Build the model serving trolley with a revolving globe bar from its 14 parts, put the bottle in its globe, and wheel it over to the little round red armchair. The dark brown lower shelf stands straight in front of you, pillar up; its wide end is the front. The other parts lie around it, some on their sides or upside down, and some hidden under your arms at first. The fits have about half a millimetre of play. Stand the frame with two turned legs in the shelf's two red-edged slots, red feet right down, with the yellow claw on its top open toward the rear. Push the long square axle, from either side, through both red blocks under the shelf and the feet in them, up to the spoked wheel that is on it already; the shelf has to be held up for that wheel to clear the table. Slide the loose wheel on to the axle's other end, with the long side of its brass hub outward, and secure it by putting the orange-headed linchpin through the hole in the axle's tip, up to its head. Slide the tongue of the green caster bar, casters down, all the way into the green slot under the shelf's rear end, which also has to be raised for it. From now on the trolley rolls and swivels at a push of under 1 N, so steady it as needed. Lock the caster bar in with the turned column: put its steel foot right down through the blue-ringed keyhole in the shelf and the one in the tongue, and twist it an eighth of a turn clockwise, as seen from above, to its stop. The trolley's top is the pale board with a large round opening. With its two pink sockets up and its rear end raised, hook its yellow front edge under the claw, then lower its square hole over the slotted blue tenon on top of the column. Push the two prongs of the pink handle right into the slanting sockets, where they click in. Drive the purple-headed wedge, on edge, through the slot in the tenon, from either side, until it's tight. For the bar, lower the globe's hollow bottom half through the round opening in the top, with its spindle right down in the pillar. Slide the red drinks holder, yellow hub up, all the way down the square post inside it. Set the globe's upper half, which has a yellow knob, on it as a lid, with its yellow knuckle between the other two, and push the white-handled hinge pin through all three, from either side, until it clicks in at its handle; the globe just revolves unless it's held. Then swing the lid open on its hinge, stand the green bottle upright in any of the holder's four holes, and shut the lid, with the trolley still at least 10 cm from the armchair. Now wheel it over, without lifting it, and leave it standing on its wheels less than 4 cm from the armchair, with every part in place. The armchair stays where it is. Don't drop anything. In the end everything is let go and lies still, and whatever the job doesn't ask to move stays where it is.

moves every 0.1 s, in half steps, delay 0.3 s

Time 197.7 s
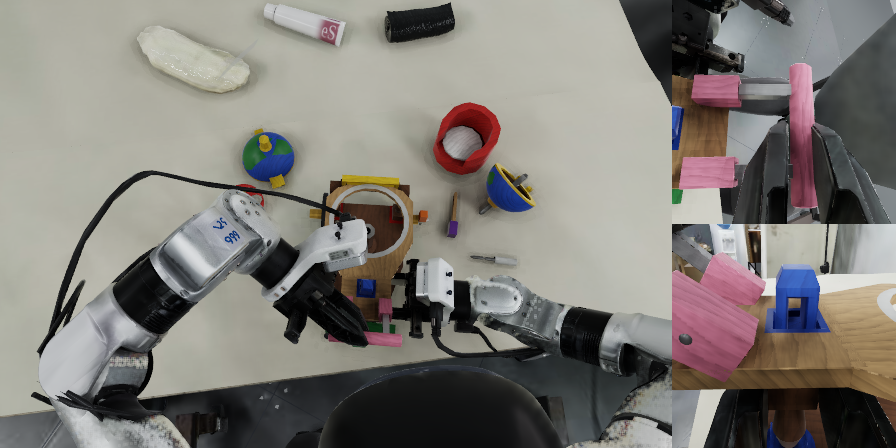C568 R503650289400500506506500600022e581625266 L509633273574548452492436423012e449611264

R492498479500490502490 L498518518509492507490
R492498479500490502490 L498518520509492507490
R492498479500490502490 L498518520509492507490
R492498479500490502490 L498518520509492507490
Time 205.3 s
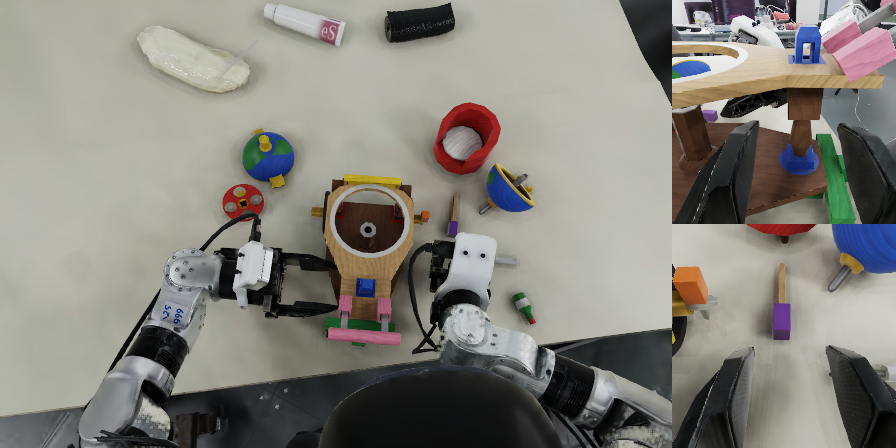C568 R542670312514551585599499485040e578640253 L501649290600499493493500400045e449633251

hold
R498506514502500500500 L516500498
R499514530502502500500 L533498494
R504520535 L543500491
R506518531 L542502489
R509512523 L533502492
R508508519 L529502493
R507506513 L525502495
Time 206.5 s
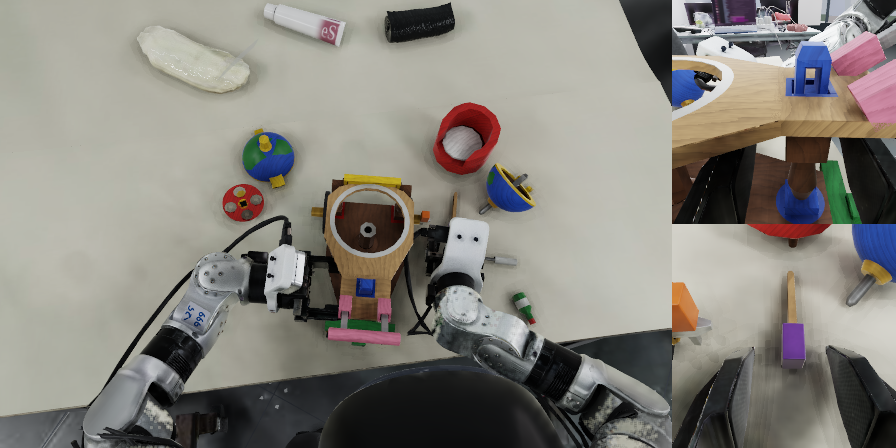C568 R542674319514551585599498485040e576641256 L510648289600499494494501400045e449634252

L517502496
R502500502502504500491 L511502495
R504500502502504500491 L506502497
R506500503500502500495 L504500496
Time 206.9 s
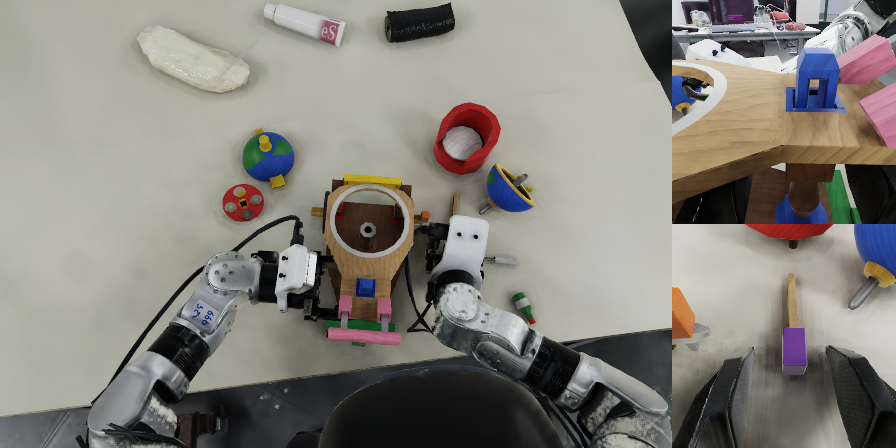C568 R542674320514551585599499485040e575641256 L513648289600499493493500400045e450634253

R506500501 L504500496
L502500498
L502502498
R498500500500500500492 L500502498500500500495
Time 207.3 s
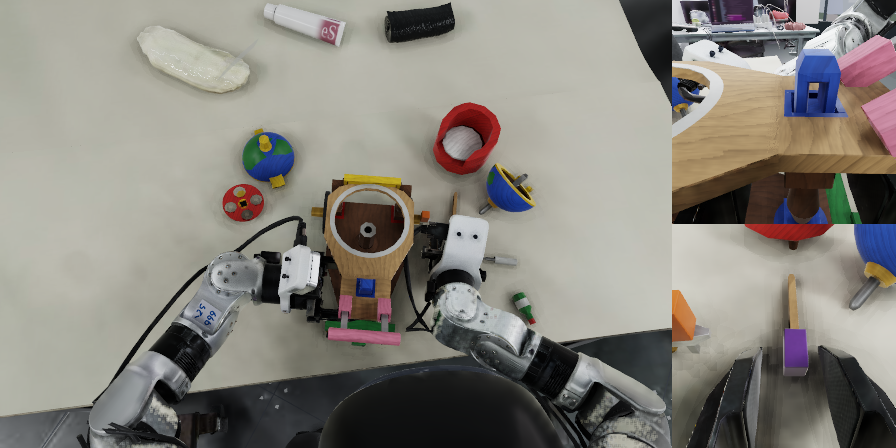C568 R542674320514550585599499484031e575641256 L514648288600499493493500400045e450634253

R498500500500500500492
R498500500500500500495
hold
hold
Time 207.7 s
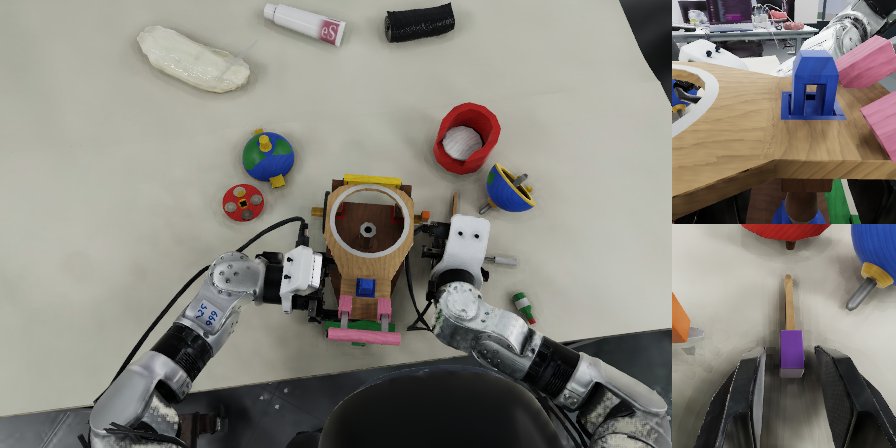C568 R543674320515550585599499484026e575641256 L514648288600499492492500400043e450634253

hold
L500498500500500500491
L500498502500500500491
L500498502500500500495
hold
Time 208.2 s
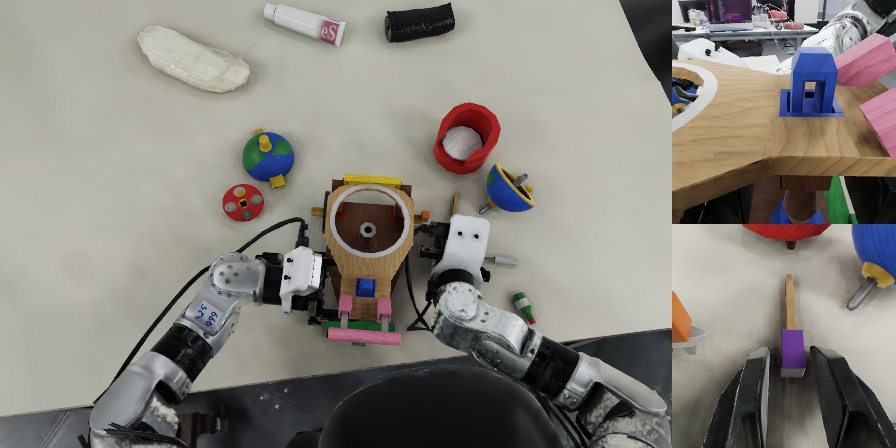C568 R542674320515550585599499484023e575641256 L514648288600499493493500400040e450634253

hold
hold
R502500500500500500478 L500500502500500500466
R502500500500500500478 L500500502500500500466
R500500500500500500490 L500500500500500500479
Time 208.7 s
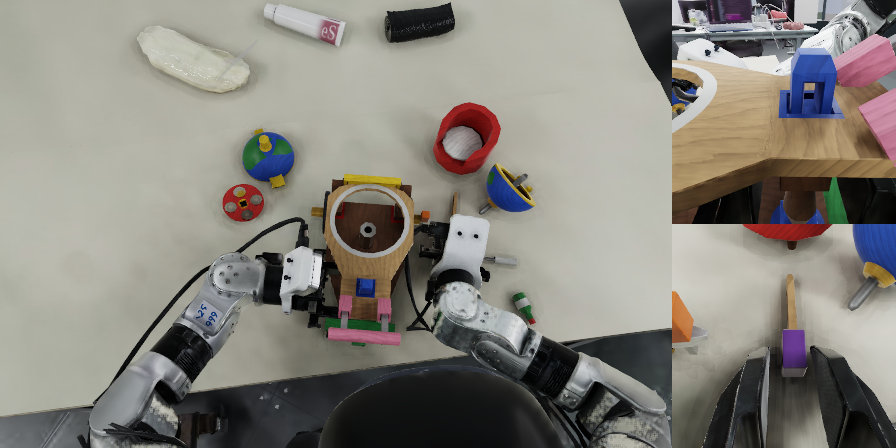C568 R542674320514550585599499484023e575641256 L514648288600499492492500400034e450634253

R502500500500500500490 L500500500500500498479
R502500500500500500490 L500500500500500498479
hold
hold
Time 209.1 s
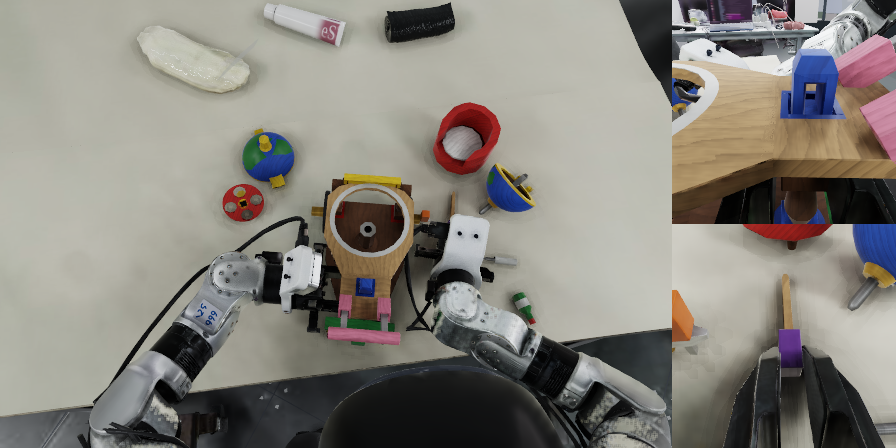C568 R542674320514550585599499484012e575641256 L514648288600500493493500400022e450634253

hold
hold
R500480500498498502490
R498460500498494504490
R495460505491480509490
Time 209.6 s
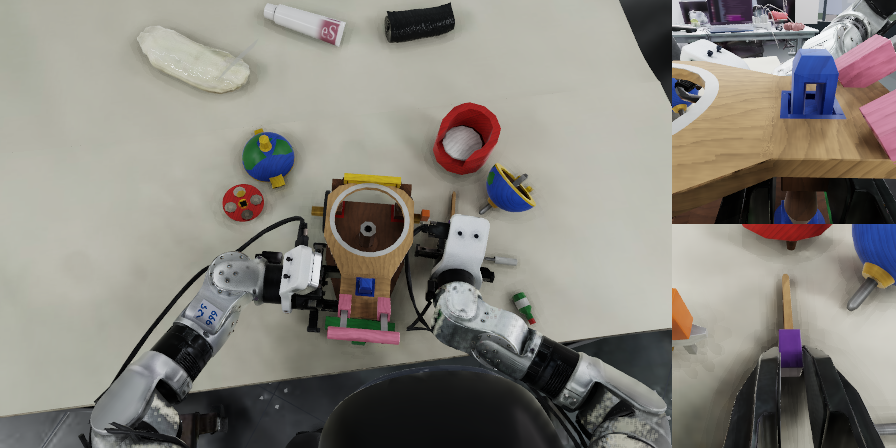C568 R543674320515550585599499484012e576641256 L514648288600499493493501400022e451634253

R493472507484468514490
R491476511480464518490
R485472510477462522490
R482464512479462524490
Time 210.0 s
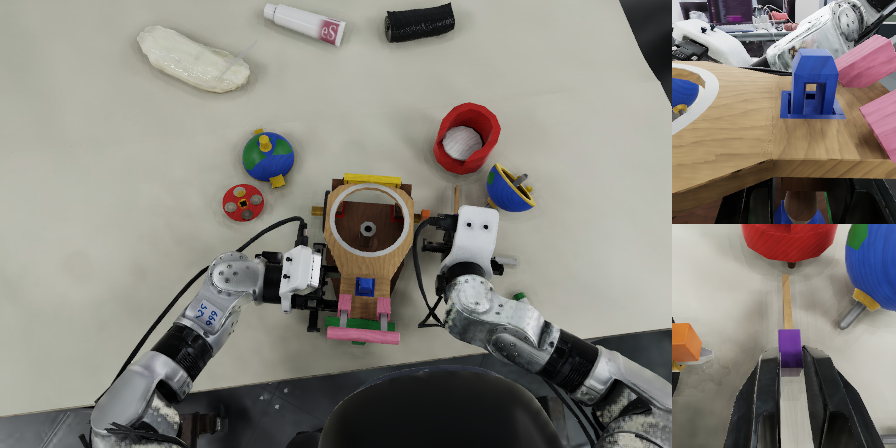C568 R544669321508553584600501490012e579637257 L514648288600499493493501400022e451634253

R484460512479462522490
R484452512481462522490
R484442512483462522490
R481430504486462520490e502464516
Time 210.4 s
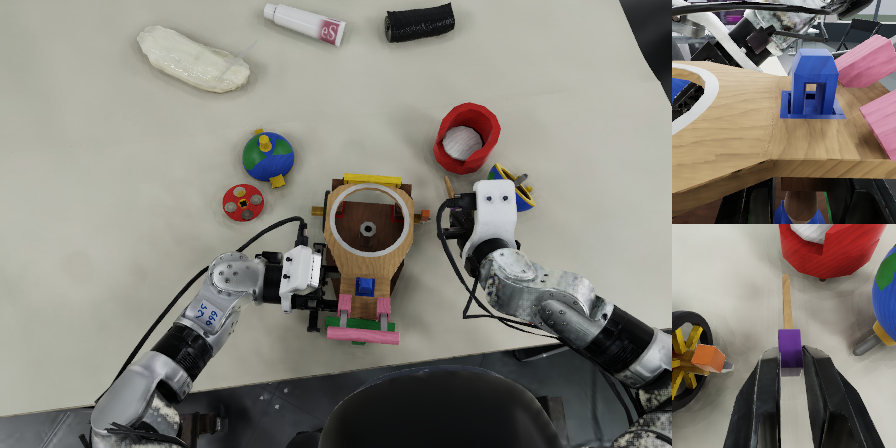C568 R542664323482562576598512513012e585627260 L514648288600499493493501400022e451634253

R478418499488462521490e498468518
R476408481496460518490
R476404463502460516490
R479418441509460511490
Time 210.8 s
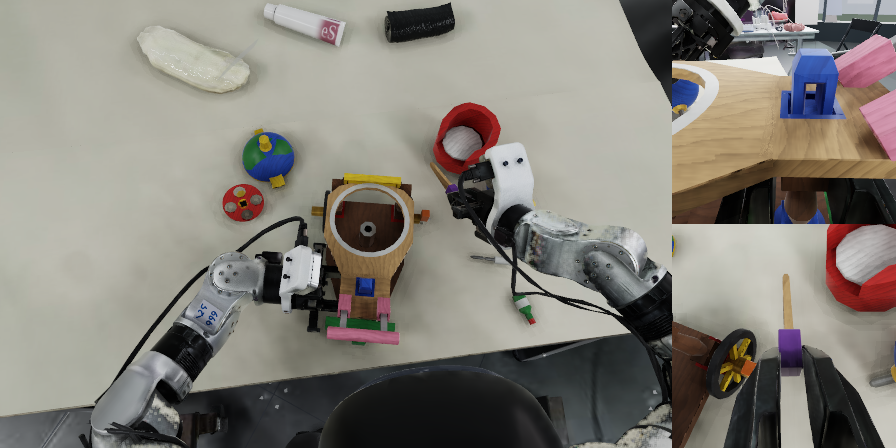C568 R538653325458565563590525535012e588618262 L514648288600499493493501400022e451634253

R470428426515458510490
R475448419519458506490e523490456
R477460419524458505490e522496452
R484468430528460501490
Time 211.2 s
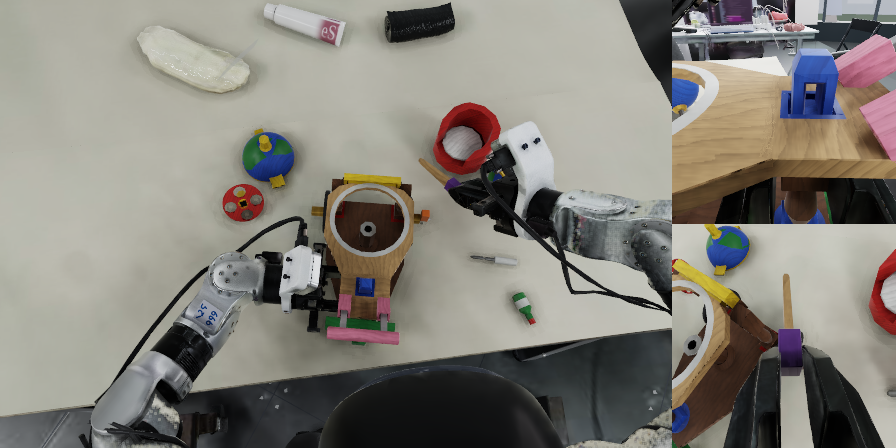C568 R535639318440561551577530556012e590612261 L514648288600499493493501400022e451634253

R489472436530460499490
R490480445528460501490
R492486451528458499490
R495486475522474501490
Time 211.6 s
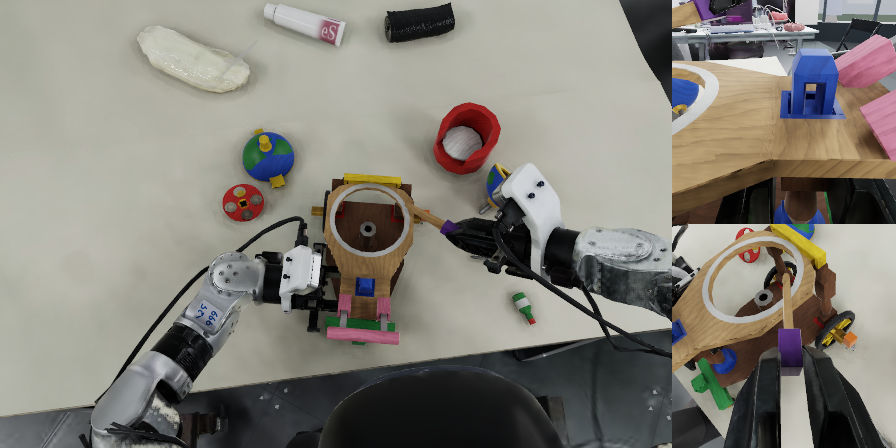C568 R532636302427556539560525576012e594610252 L514648288600499493493501400022e451634253

R496492479520474500490
R497500477516472500490
R500504482512476499490
R500504486512476499490
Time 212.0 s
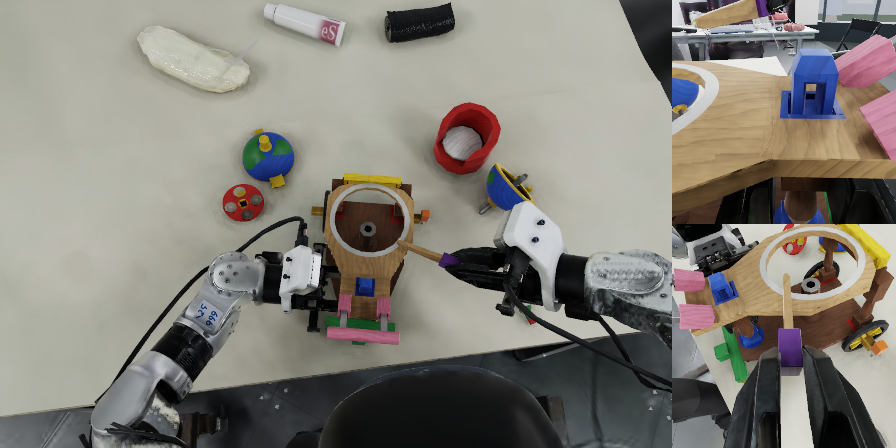C568 R531635293420552529542514590012e596610246 L514648288600499493493501400022e451634253

R500506486510476501490
R499512488508478501490
R503510492504486500490
R500510498504490500490
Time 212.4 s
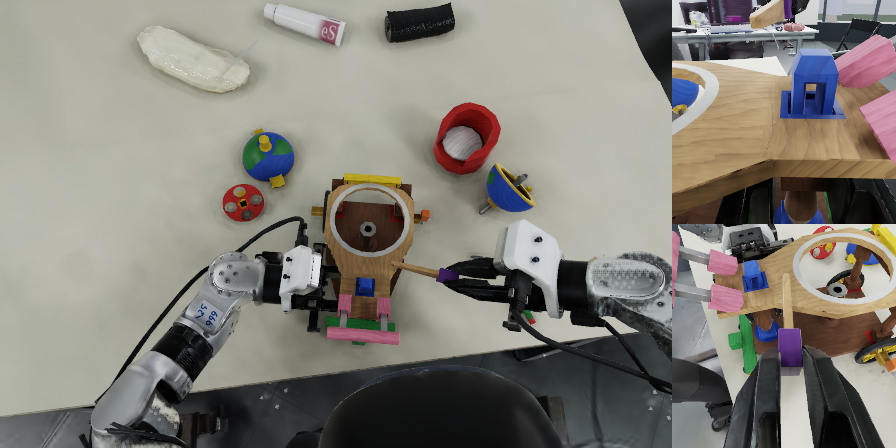C568 R530636289416551519526506596012e596612245 L514648288600499493493501400022e451634253

R494510499504490500490
R492512499502490500490
R492514497500490500490
R498510500
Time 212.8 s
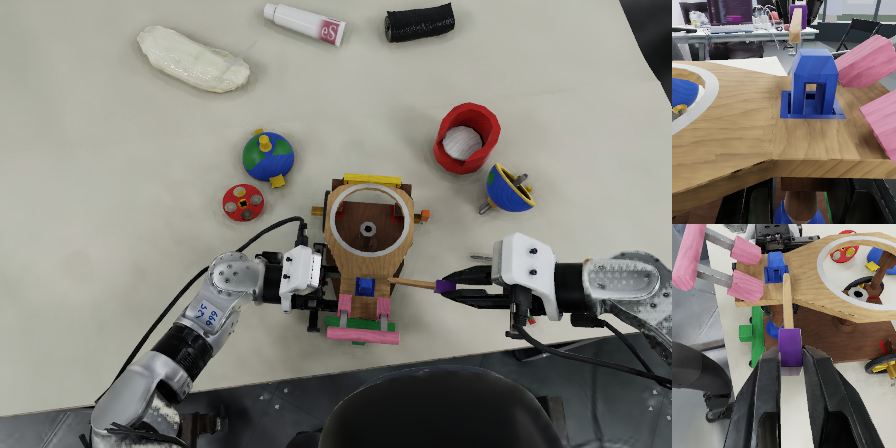C568 R529637287414550512515502599012e595614245 L514648288600499493493501400022e451634253

R500506502
R502502504
R502500504
R504500504
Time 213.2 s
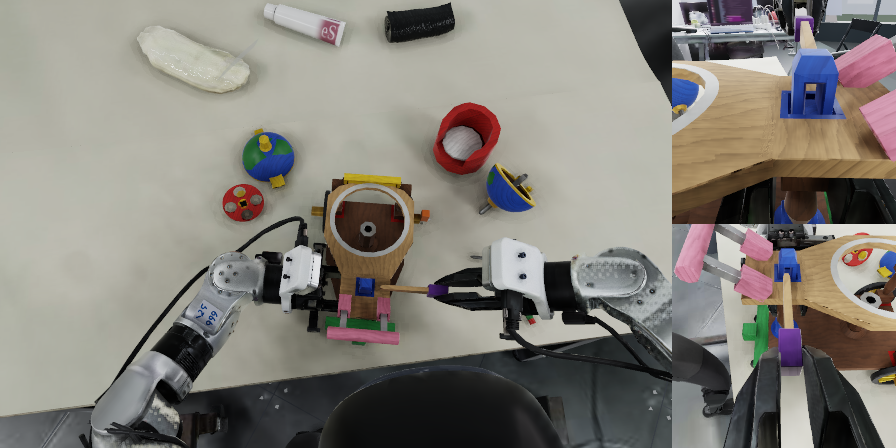C568 R528639287414551508509500600012e595615247 L514648288600499493493501400022e451634253

R504500504
hold
hold
hold
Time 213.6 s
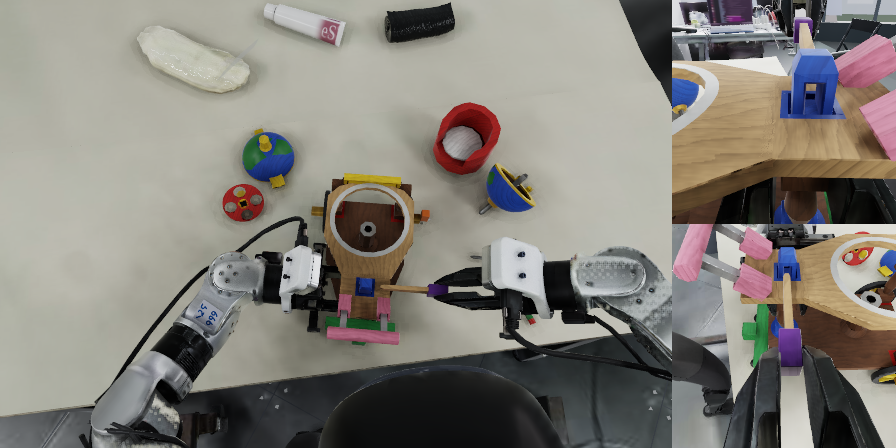C568 R528639287414551507509500600012e595615247 L514648288600499493493501400022e451634253

hold
R498500498502500500490
R494502497502500498490
R492502497504500496490
R492504497503500494490
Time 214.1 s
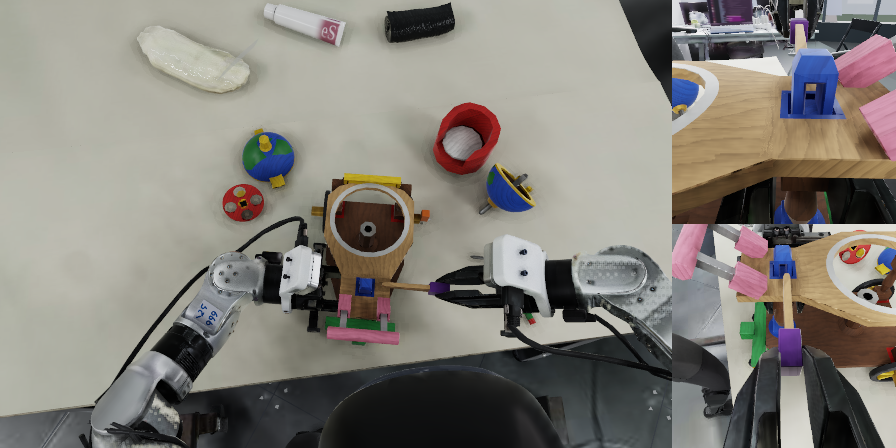C568 R528639287414551508510501600012e595615247 L514648288600499493493501400022e451634253

R493506495
R492504497
R494504497
R498504498
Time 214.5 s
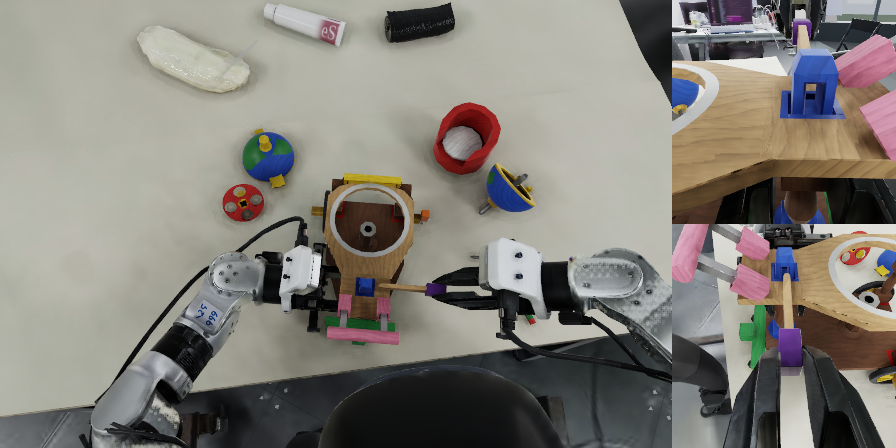C568 R527639287415551509510499600012e595615247 L514648288600499493493501400022e451634253

R498504498
hold
hold
hold
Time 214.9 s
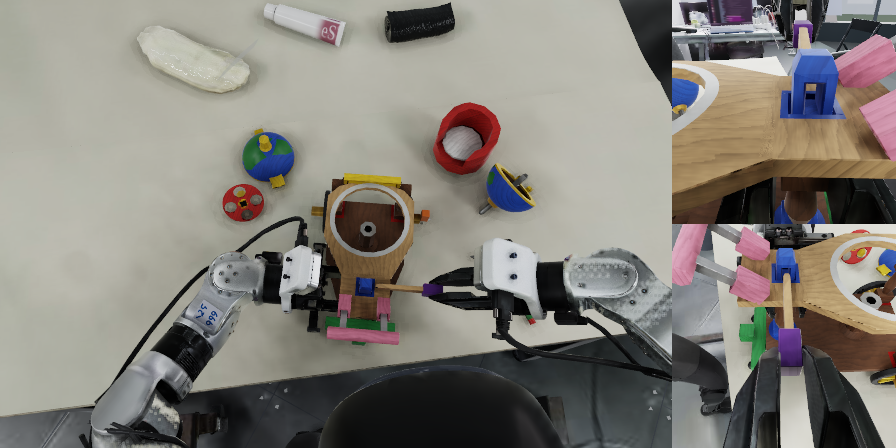C568 R526640287415552509510499600012e595615248 L514648288600499493493501400022e451634253

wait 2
R500502502
R498504502502500502490
R496504504
R494502503
